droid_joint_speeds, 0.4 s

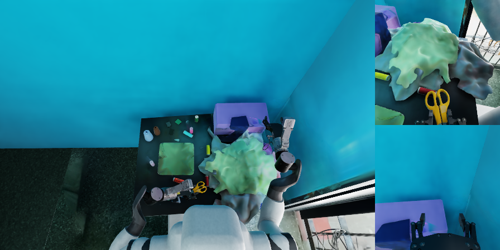R joints 11 14 19 -118 11 57 6, 542 -388 277, 95 -14 -26, -14 -99 1, 71. L joints 17 36 15 -133 4 39 -57, 245 31 83, 17 -76 -63, -97 -23 1, 31. Camera 75 50 1198, 45 0 -90, -4 -100 -2

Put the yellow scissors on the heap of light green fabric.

[0.04, 0.14, 0.19, 0.08, 0.15, 0.04, -0.14, 0.00, -0.74, -0.30, 0.35, 0.11, 0.06, 0.54, -0.10, 0.89]
